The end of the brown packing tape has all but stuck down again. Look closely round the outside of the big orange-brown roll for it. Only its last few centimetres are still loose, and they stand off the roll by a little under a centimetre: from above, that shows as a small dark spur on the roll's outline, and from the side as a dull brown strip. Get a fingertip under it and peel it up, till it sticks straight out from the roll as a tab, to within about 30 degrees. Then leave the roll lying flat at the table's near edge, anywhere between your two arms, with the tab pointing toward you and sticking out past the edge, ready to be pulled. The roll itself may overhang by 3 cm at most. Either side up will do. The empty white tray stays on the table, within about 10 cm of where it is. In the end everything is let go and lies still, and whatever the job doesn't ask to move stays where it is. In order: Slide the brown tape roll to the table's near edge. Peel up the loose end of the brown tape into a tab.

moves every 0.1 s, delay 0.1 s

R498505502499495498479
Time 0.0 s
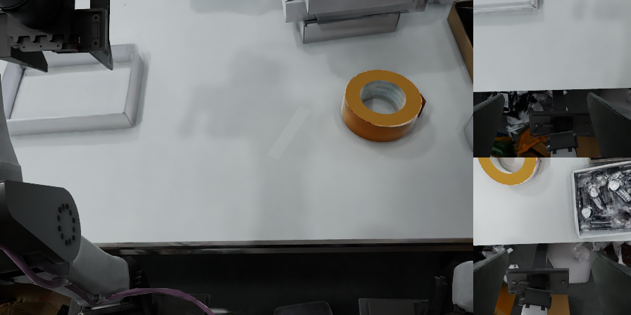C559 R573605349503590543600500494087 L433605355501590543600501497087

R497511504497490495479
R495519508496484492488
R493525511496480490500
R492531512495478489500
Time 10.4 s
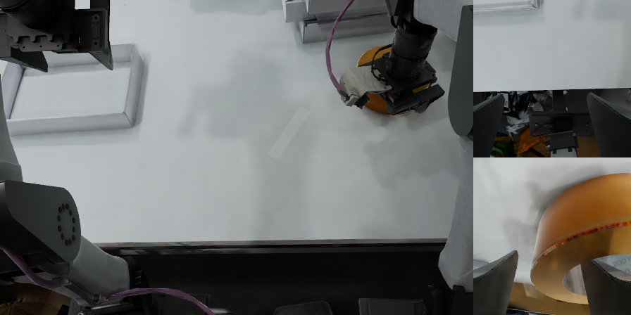C559 R563673382501600499461502592067 L433605355501590543600501497087

R500500500500500500460
R500500500500500500460
R500500499499500500468
R500500499499500500468
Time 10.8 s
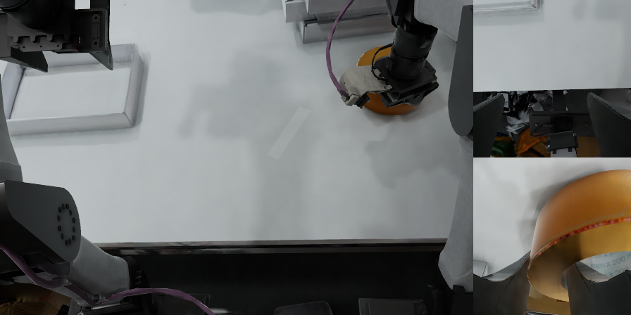C559 R563673382501600499461501592033 L433605355501590543600501497087

R500500500500500500468
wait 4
R499493500500502500490
R498487500500504500490
R493478494500511500490
R487471492501519500490
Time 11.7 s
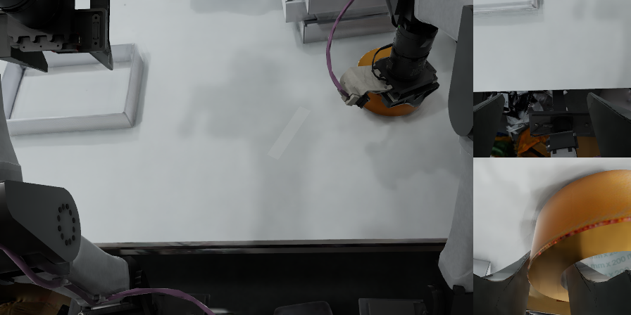C559 R563672381501600497462503593033 L433605355501590543600501497087

R481473486504525500490
R473474482506528500490
R470476476507529500490
R469477475507530500490
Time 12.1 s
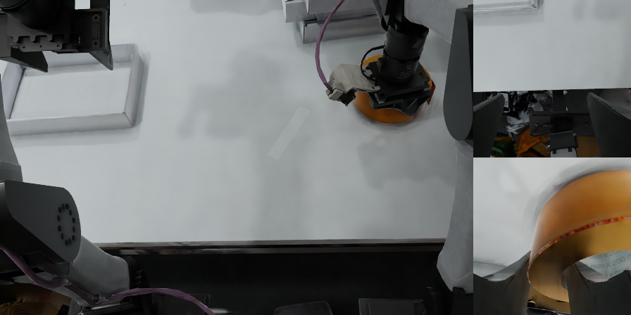C559 R558671374502600492482508598033 L433605355501590543600501497087

R470478475507531500490
R469479477508531500490
R469480477509531500490
R468481478509532501490
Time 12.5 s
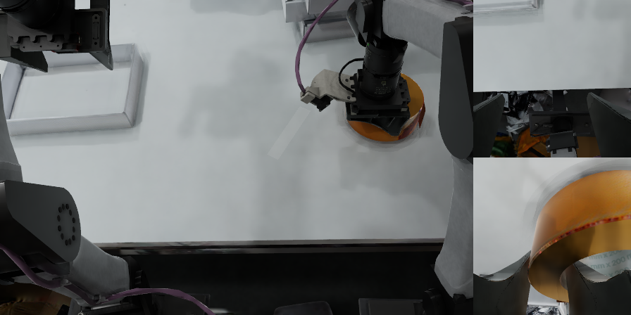C559 R549670364503599490508509599033 L433605355501590543600501497087

R469481479508532501490
R469481479508532501490
R468481480508532501490
R468482480508532501490
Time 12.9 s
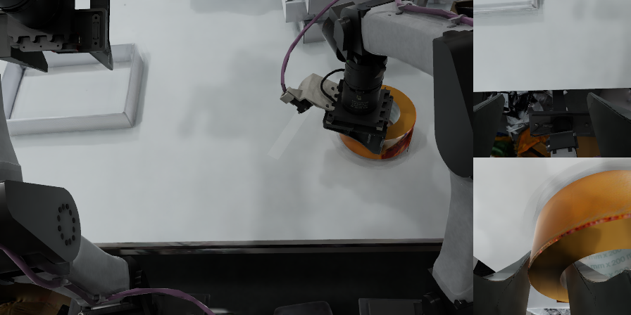C559 R541670355504599490535508593033 L433605355501590543600501497087

R468483481509532502490
R468483482509532502490
R469483482508531502490
R468484482508531502490
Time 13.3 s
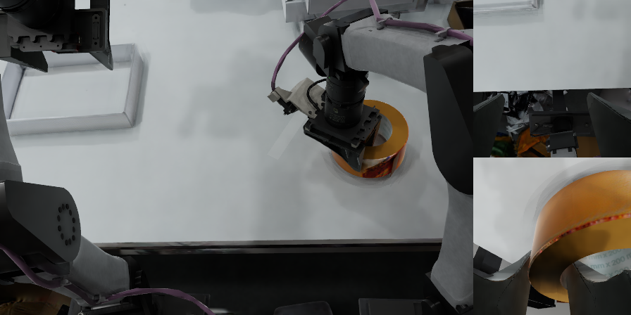C559 R533669347505599490559505580033 L433605355501590543600501497087

R469485482508532503490
R469485483508532503490
R470484484508532503490
R470485484507531503490
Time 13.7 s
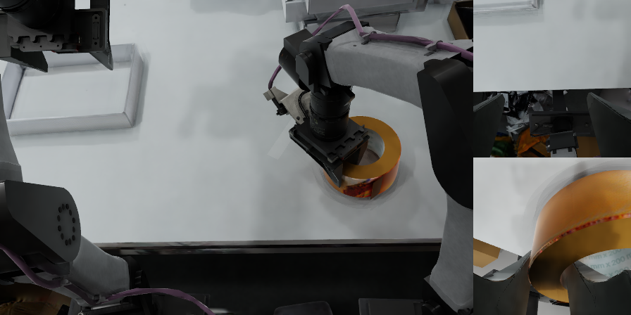C559 R525669341505599491579502561033 L433605355501590543600501497087

R470487484507531503490
R471488484507531503490
R473491485507531503490
R475492487507529503490
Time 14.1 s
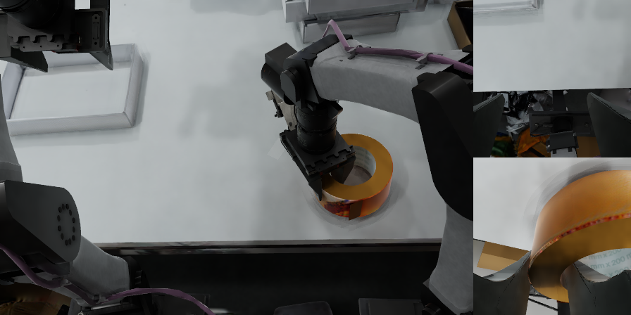C559 R519670334505600491592499538033 L433605355501590543600501497087

R479492491506524504490
R484494495506519504490
R487495499506514504490
R489496499505511503490
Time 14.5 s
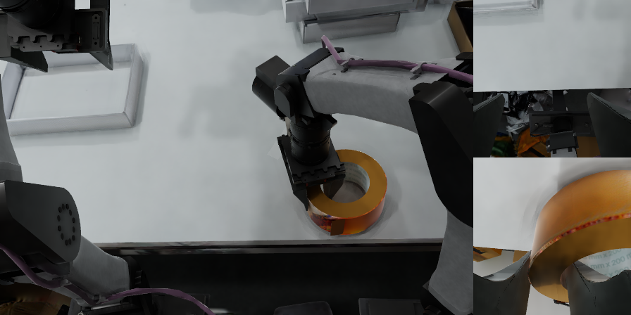C559 R515671331504600493598497517033 L433605355501590543600501497087

R490498498504509503490
R491500497503508503490
R491503495503508503490
R492504495502507502490
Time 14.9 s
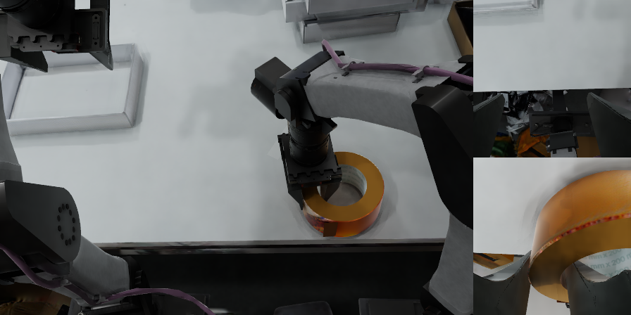C559 R513672332503600496600498509033 L433605355501590543600501497087

R493504494501505502490
R495503494500504502490
R495502494499502502490
R496502494
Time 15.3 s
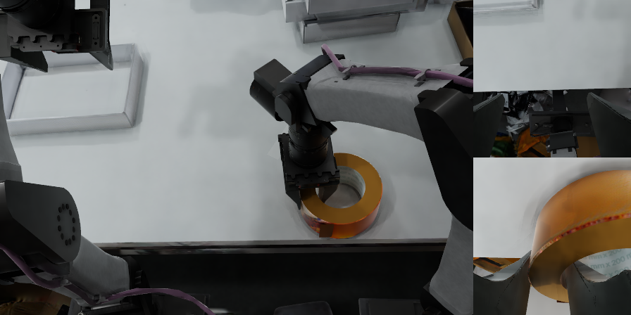C559 R512672332503600498600497505033 L433605355501590543600501497087

R496502494
R496502494
R496502494
R496502494
R496502494499501501531
R496502494499501501531
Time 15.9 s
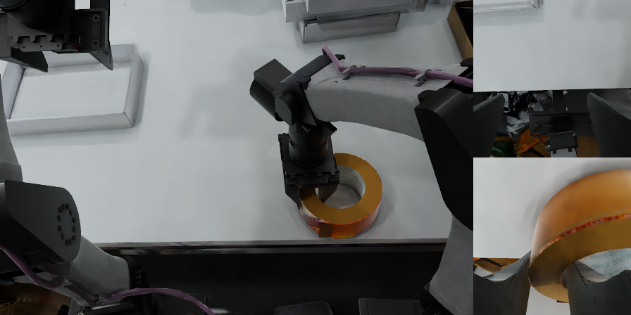C559 R512672332503600498600498504034 L433605355501590543600501497087

R496502495499501502526
R495498500
R497497502
R498498502
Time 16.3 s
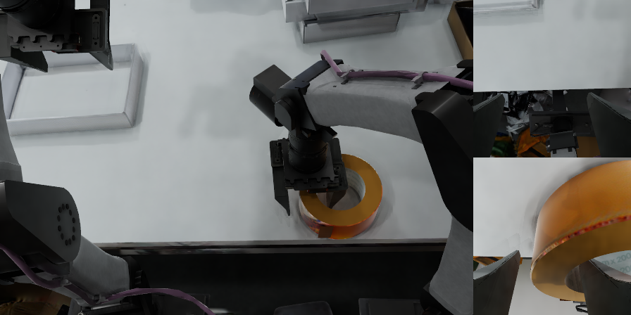C559 R512673330501600496600499503062 L433605355501590543600501497087

R499498502
R500496501501496500500
R501495500501492500500
R504490501501485500500
R507485502501480501500
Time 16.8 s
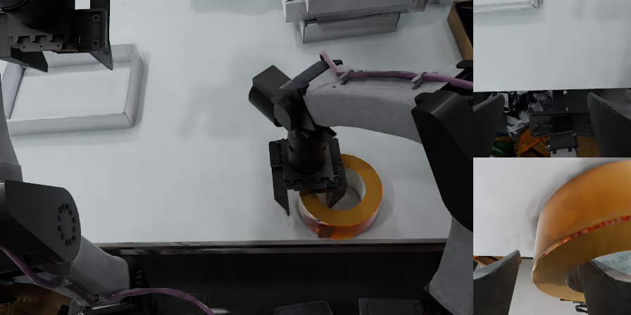C559 R512673329501600496600499506062 L433605355501590543600501497087

R507484502501477501500
R504484503503476502500
R501485503504475503500
R500487501503475503500
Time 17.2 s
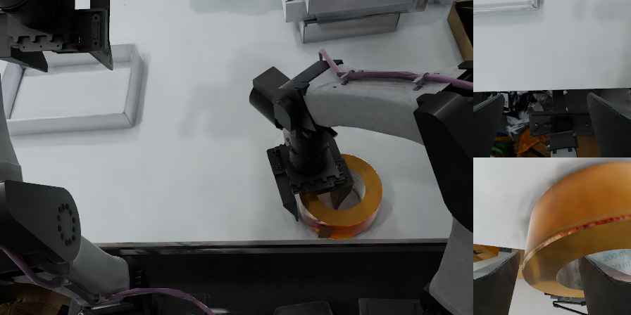C559 R514672328503600494597498525062 L433605355501590543600501497087

R502489499503474503500
R504490498502475502500
R504491498502481501500
R504494498501488501500
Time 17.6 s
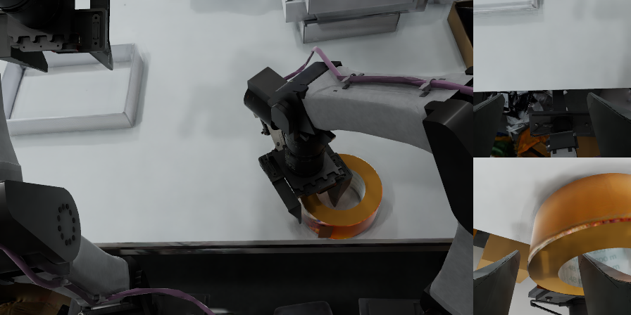C559 R514671328502600497589500546062 L433605355501590543600501497087

R505495498501493500500
R504495499501495500500
R503494499501496500500
R503494499501497500500
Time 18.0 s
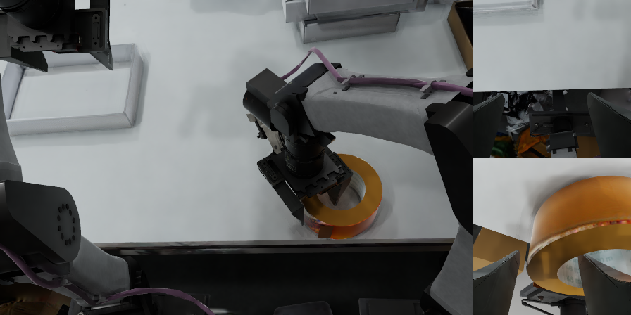C559 R514671327502600497586500551062 L433605355501590543600501497087

R502495499
R501497500
hold
hold
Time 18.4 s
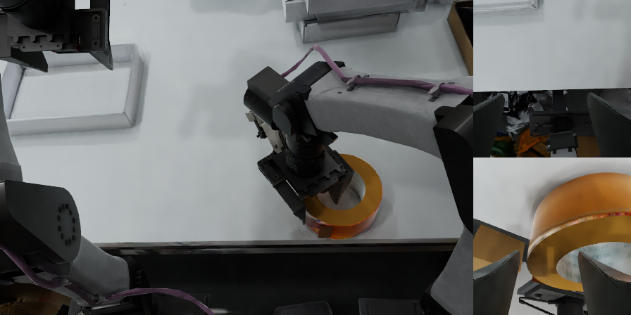C559 R514669327501600498585500553062 L433605355501590543600501497087

hold
hold
R503500501500496500500
R505500501500491500500
R508500501500484500500
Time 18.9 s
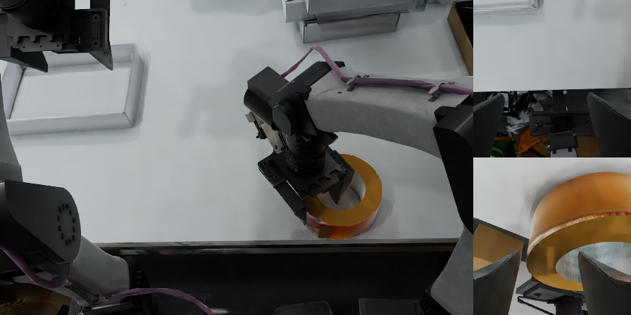C559 R515669327501600497584500555062 L433605355501590543600501497087

R510501501500479500500
R510501499500475500500
R509501497500473500500
R507500495500473500500
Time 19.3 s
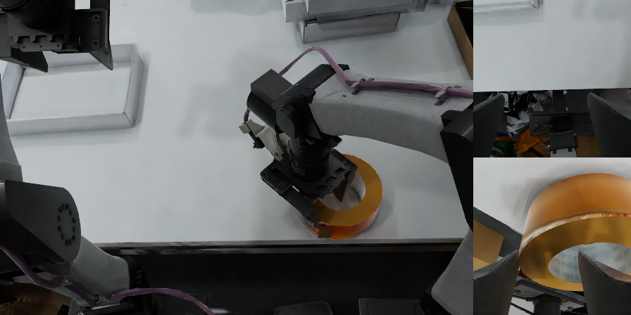C559 R517669326502600497571501571062 L433605355501590543600501497087

R506500494500473500500
R505501493500477500500
R504501493500482500500
R503501492500486500500
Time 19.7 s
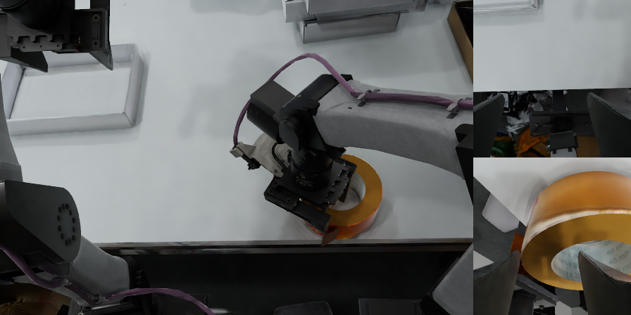C559 R519669323502600498551501586062 L433605355501590543600501497087

R504501493500488500500
R506501494500488500500
R507502495500488500500
R505502496500490500500
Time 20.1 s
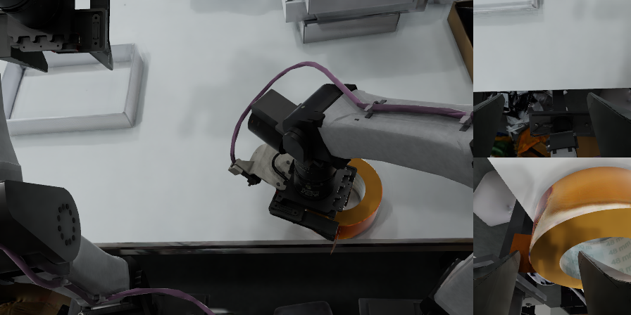C559 R520669321502600498539501592062 L433605355501590543600501497087

R503501498500493500500
R501501500500496500500
hold
hold
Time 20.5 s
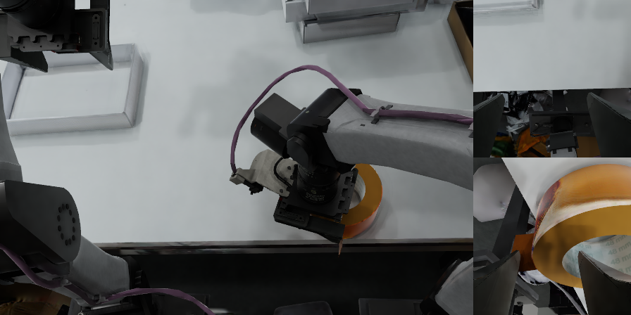C559 R521669320502600498532501595062 L433605355501590543600501497087

hold
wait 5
R497500500
R493500501
R492496501
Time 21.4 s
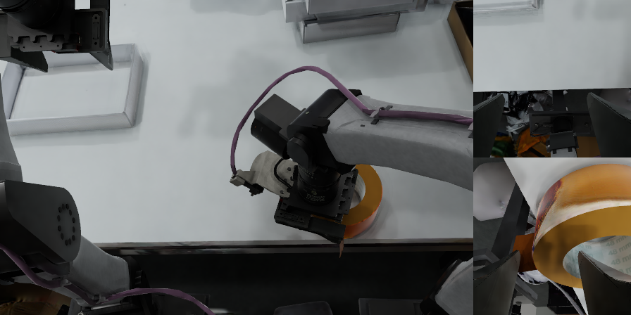C559 R521669320502600498531501595062 L433605355501590543600501497087

R492492502
R492484504
R492478505
R493471505502502502500
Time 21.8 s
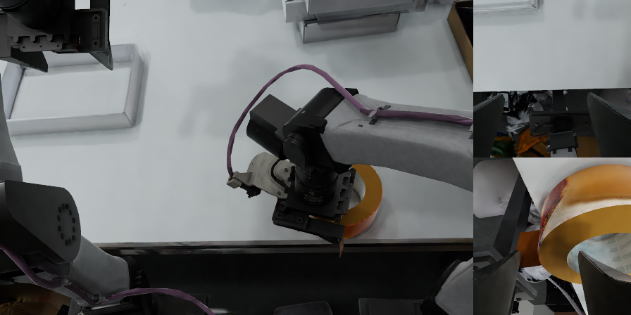C559 R521667319503600497530502595062 L433605355501590543600501497087

R494465505502502502500
R501455509504505503500
R507448514506508504500
R522449519508513504500
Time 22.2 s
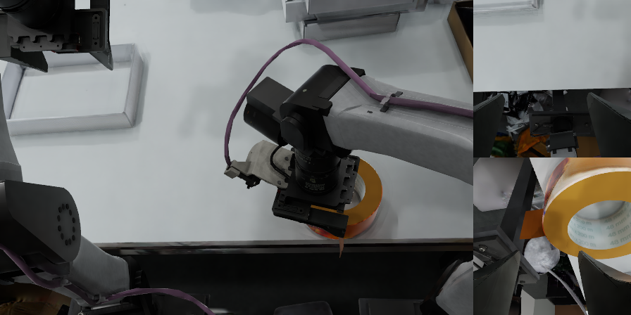C559 R522656318505600495530503595062 L433605355501590543600501497087

R533454524510517503500
R541458525511518502500
R543459525511517502500
R543457524510516502500
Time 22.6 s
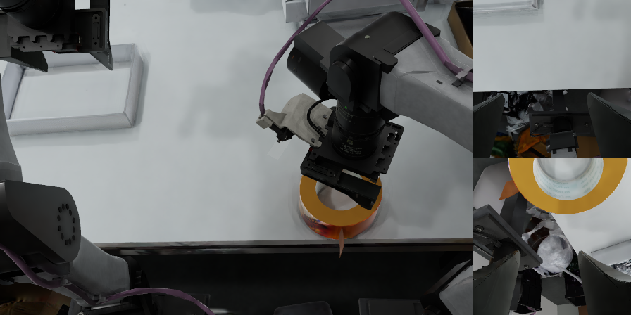C559 R533643324502600502548497588062 L433605355501590543600501497087

R543456523510514501500
R536450517508509501500
R530444511506504501500
R517459509505500501500
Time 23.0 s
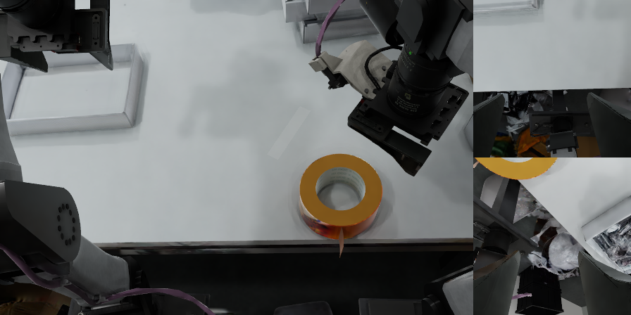C559 R547628329502600508562492578062 L433605355501590543600501497087

R507480510504499501500
R502496507
R501498505
R501498504
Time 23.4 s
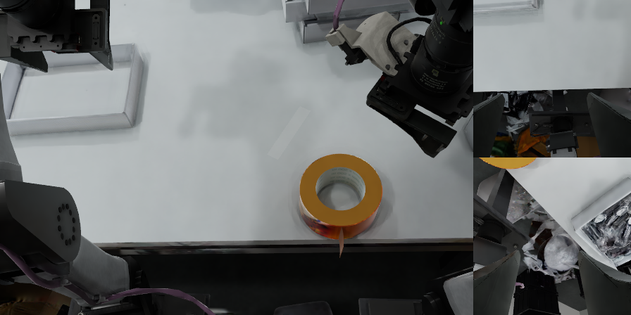C559 R550621330501599512561489579062 L433605355501590543600501497087

R501497504
R500498503
R500498502
hold
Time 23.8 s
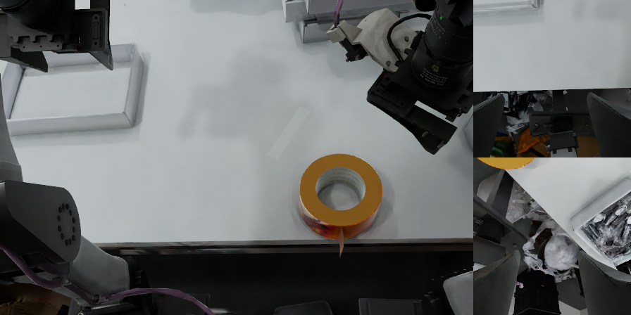C559 R550621331502599512561489578062 L433605355501590543600501497087

hold
hold
hold
hold
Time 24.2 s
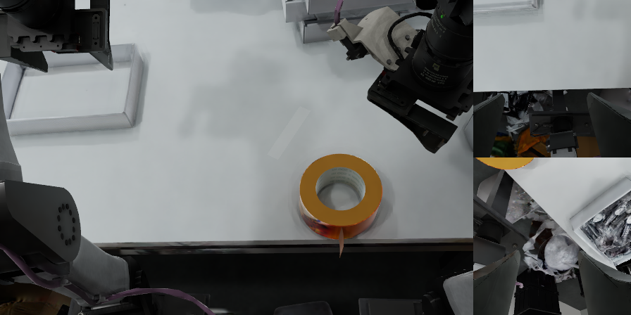C559 R550620332502599512562489578062 L433605355501590543600501497087

hold
hold
hold
hold
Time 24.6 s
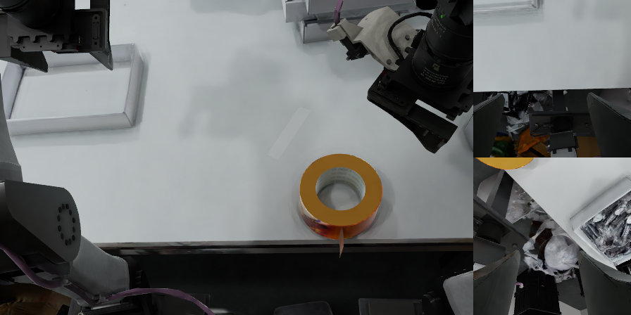C559 R550620332502599512562489578062 L433605355501590543600501497087

hold
hold
hold
hold
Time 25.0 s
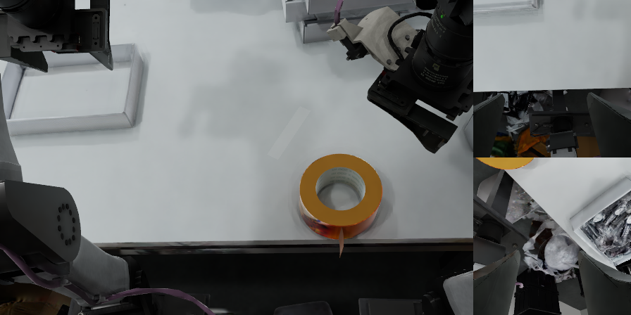C559 R550620332502599512562489578062 L433605355501590543600501497087

hold
hold
hold
hold
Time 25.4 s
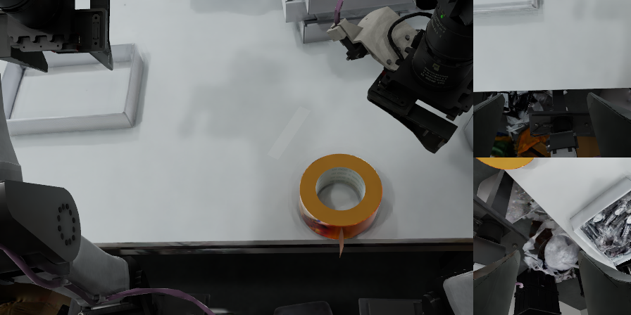C559 R550620332502599512562489578062 L433605355501590543600501497087

done
